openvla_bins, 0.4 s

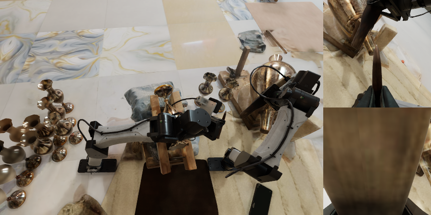R 467 -50 718, 17 -15 97, 74 67 -2, 44. L 219 53 602, 86 -13 49, 50 31 -81, 8. Camera 942, 1 -51 -86

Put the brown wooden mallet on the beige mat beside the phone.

155 163 139 104 134 155 52 128 127 127 128 129 128 0
